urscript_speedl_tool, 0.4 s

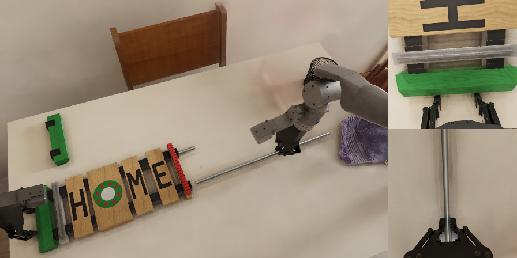R 251 778 408, -16 98 -6, -37 0 93, 9. L -425 794 206, 22 97 12, 36 3 -93, 55. Camera 811, 0 85 53, 100 0 0

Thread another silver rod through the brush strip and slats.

speedl(in_tool([0.011, 0.000, 0.016, -0.01, 0.00, 0.02]), a=5) # right
rq_move(255) # right
speedl(in_tool([0.000, 0.000, 0.000, 0.00, 0.00, 0.00]), a=5) # left
rq_move(59) # left
